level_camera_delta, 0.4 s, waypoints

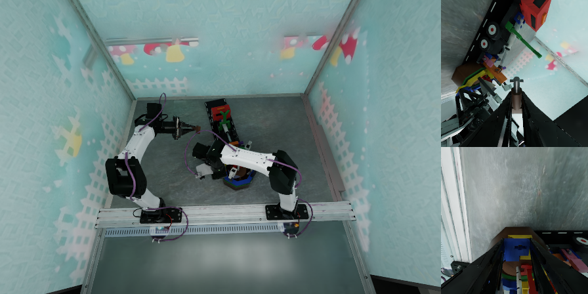R -27 854 319, -2 100 2, -26 -3 97, 38. L -143 735 504, 90 38 21, 12 -69 71, 14. Camera 953, -1 88 48, 100 1 0

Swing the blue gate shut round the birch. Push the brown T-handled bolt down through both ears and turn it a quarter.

R497494504501502502462 L514472496504505493486
